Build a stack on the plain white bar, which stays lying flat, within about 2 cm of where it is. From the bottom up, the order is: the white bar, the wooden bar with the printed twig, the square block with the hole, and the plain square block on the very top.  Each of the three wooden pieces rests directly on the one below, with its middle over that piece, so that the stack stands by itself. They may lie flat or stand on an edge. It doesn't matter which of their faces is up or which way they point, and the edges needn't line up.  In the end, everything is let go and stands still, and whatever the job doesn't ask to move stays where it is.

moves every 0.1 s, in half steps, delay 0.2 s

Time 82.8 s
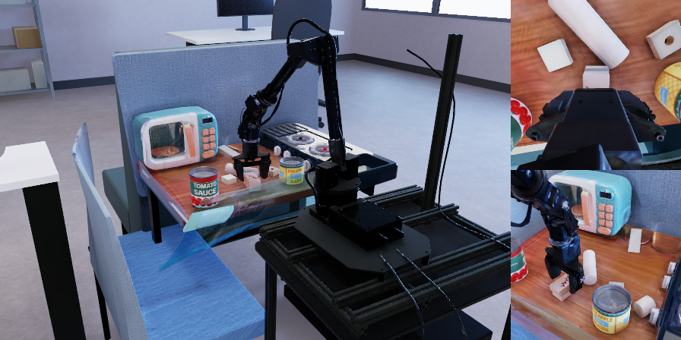C523 R499621518501600499406500465049

R504486509502466501500
R506486513502464501500
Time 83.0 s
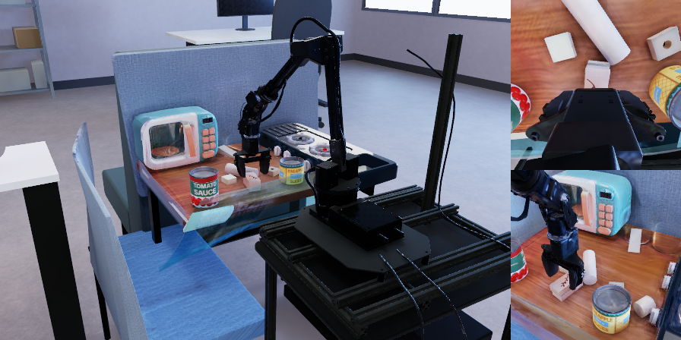C523 R499619519500600500410500456049

R509484519502464501500
R514482527502466501500
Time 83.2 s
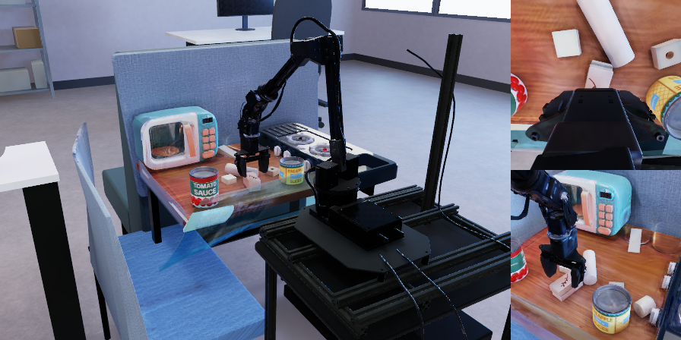C523 R499619519500600499417500444049

R520482533502468501500
R522486534502468501500
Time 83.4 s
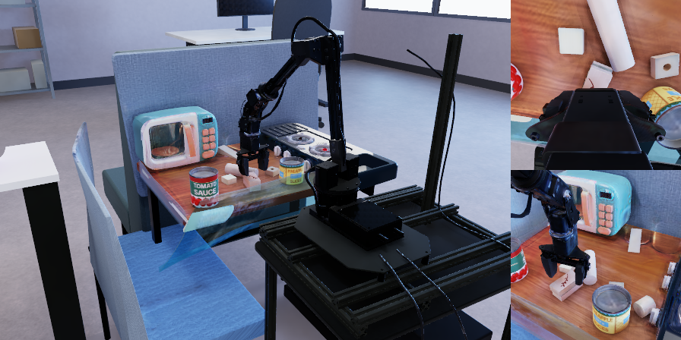C523 R499618520500600499426500433049

R531490549502482501500
R536494556
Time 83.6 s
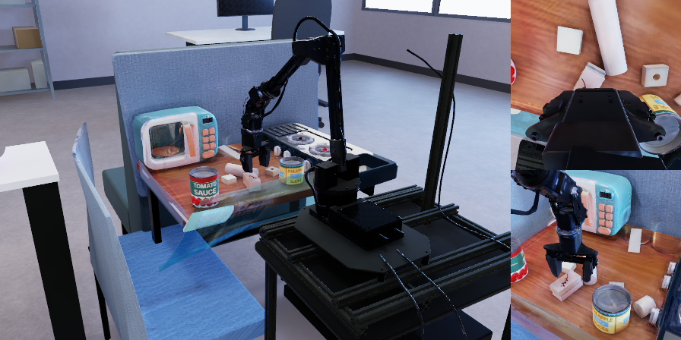C523 R501617524500600500437500422049

R536494554500500500500
R526502531
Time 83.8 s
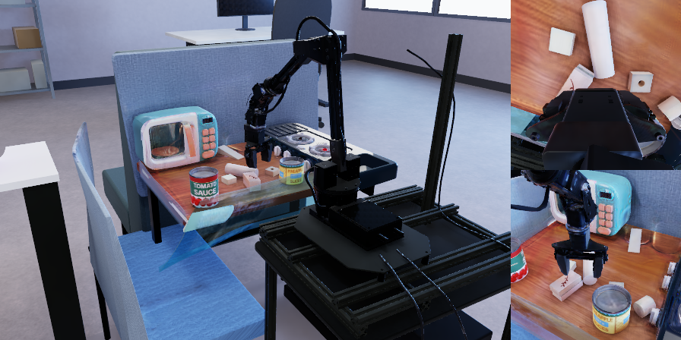C523 R504615530498600502439501421049

R521504524
R520506526
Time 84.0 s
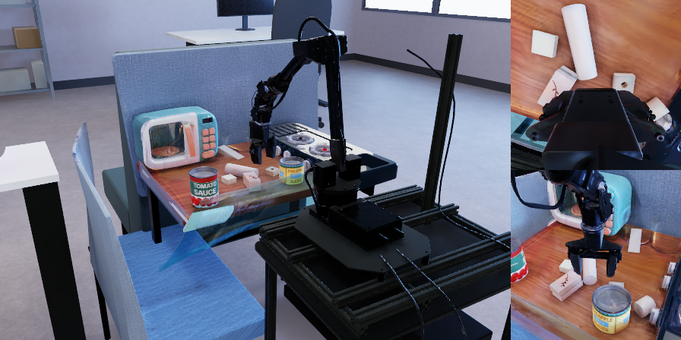C523 R506615533499600502439501421049

R520506526
R517504522
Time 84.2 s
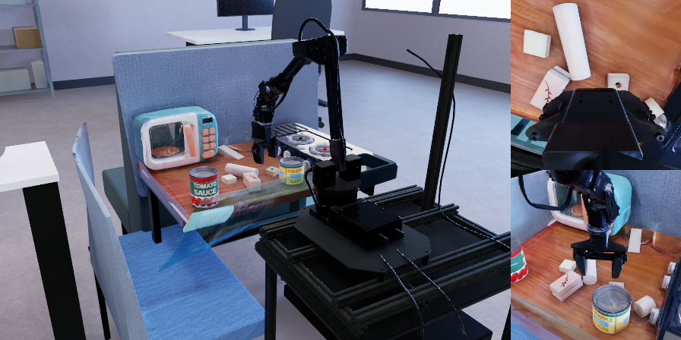C523 R508616535499600502440501420049

R512504519
R513504517
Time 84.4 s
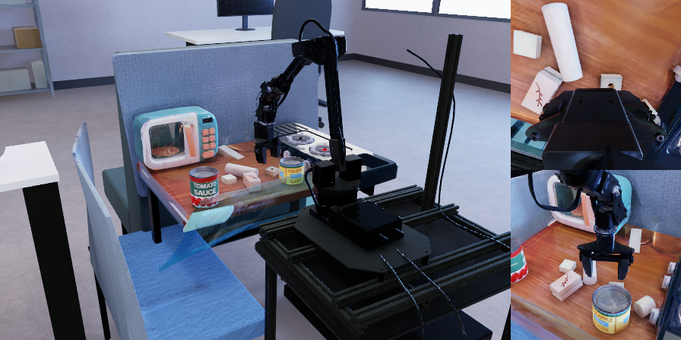C523 R509617537499600501439501421049

R513502517
R511502516
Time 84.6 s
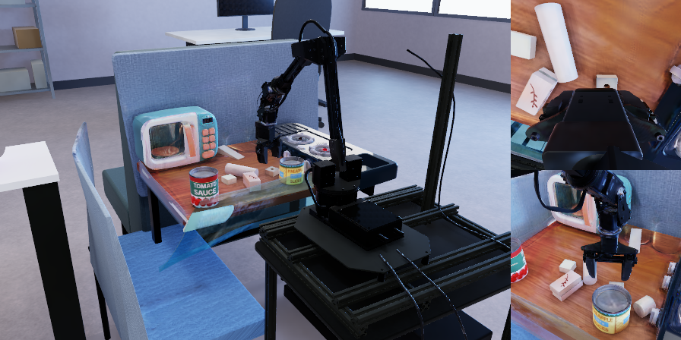C523 R510617538500600501439501420049

R510502518
R507502511
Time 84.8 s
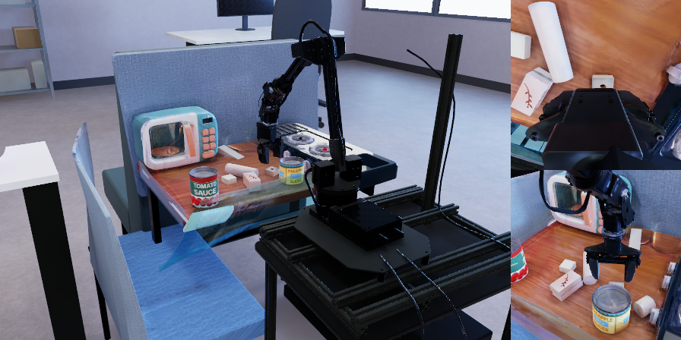C523 R511618539500600501439501421049

R506500506
R505498503
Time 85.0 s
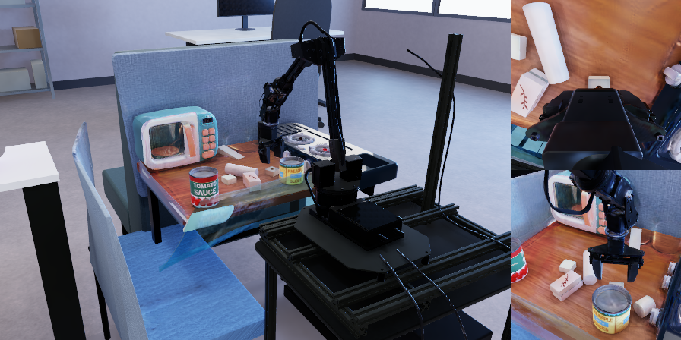C523 R511618540500600501439501421049

R504498505
R502498504
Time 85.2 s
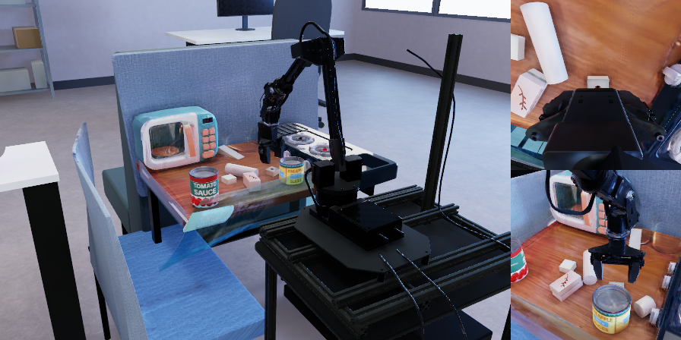C523 R511618540500600501439501421049

R505498503
R502496504
hold
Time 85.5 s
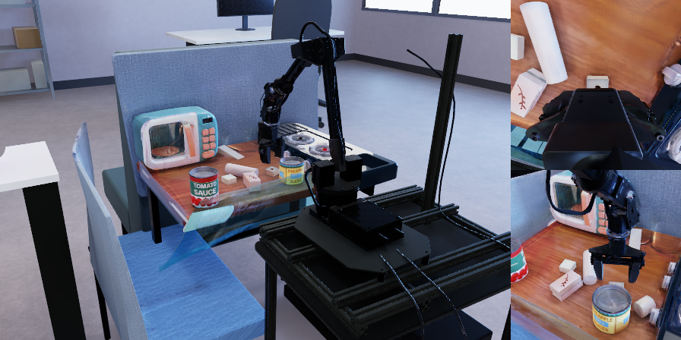C523 R512618541500600501439501420049

hold
hold
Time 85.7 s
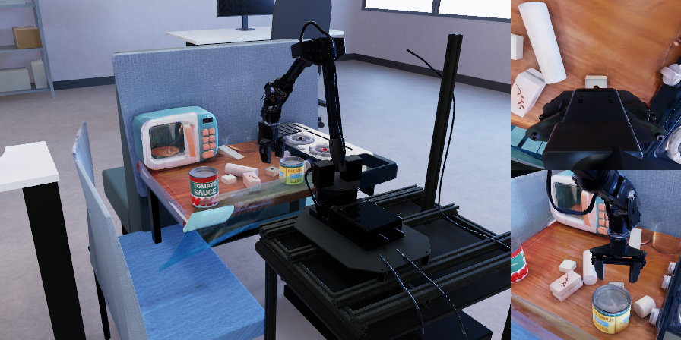C523 R512618541500600501439501420049

hold
R501514498
R501526498
R502532497
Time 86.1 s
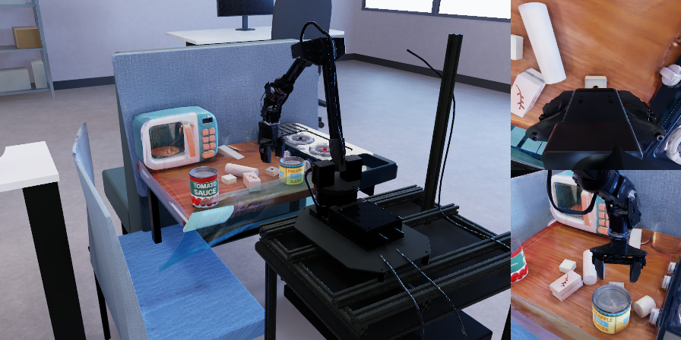C523 R512618541500600501440501420049

R501526498
R503524495
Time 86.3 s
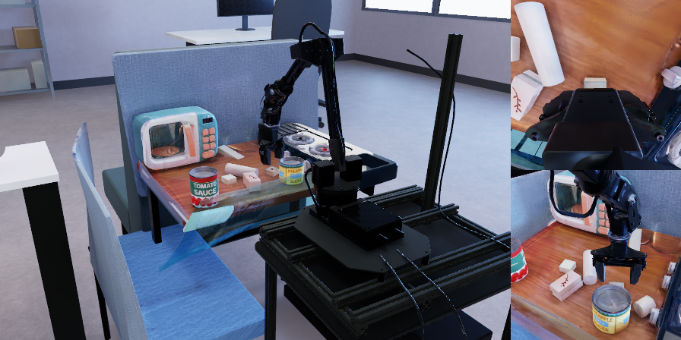C523 R512621542500600502440501420049

R502520497
R500520496
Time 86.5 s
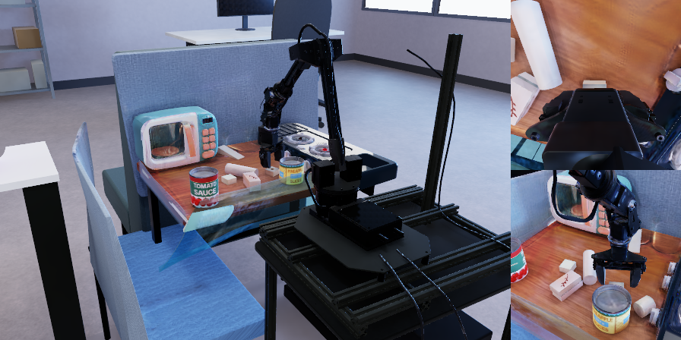C523 R512622542500600502440501420049

R500520496
R503520495
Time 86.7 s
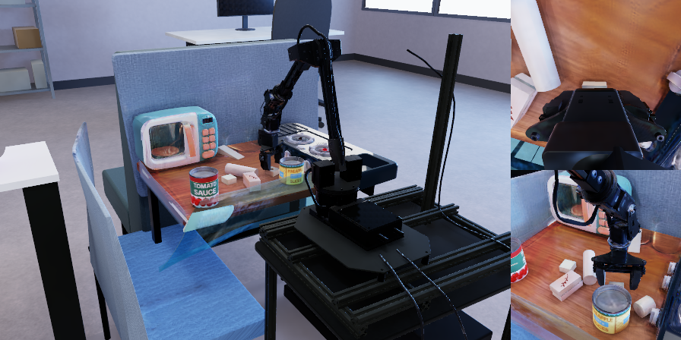C523 R512624542500600502440501420049

R502514497
R500508496
